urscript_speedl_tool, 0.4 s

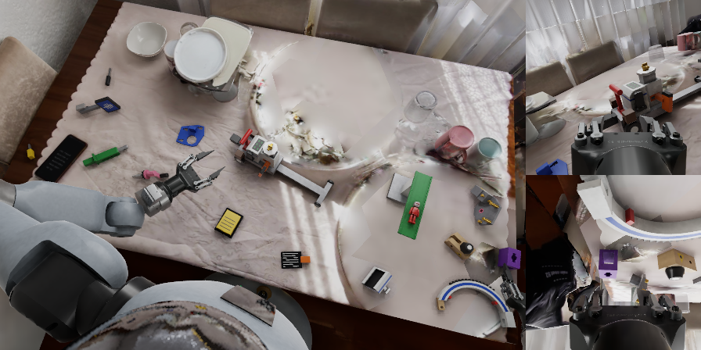R 666 928 75, 25 49 84, -96 2 28, 50. L -133 915 384, 73 26 63, 58 26 -77, 56. Camera 1011, 0 94 35, 100 0 0

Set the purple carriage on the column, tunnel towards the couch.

speedl(in_tool([0.019, -0.022, 0.010, 0.02, 0.01, 0.03]), a=5) # right
rq_move(129) # right
speedl(in_tool([0.000, 0.000, 0.000, 0.00, 0.00, 0.00]), a=5) # left
rq_move(113) # left
